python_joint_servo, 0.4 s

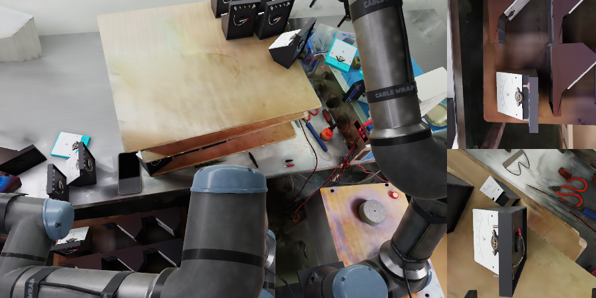R joints -83 -115 -35 -113 95 54, 664 -171 489, 10 10 -99, -72 -67 -14, 88. L joints -16 -105 -100 -64 88 163, 300 648 142, 4 0 -100, -100 0 -4, 87. Camera 53 278 1027, 43 -16 -89, -19 -98 9
right.servo_j([-1.445, -2.013, -0.615, -1.967, 1.658, 0.943])
right.gripper.move(0.088)
left.servo_j([-0.287, -1.838, -1.745, -1.110, 1.531, 2.851])
left.gripper.move(0.087)

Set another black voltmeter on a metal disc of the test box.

right.servo_j([-1.400, -2.087, -0.710, -1.886, 1.592, 1.007])
left.gripper.move(0.088)
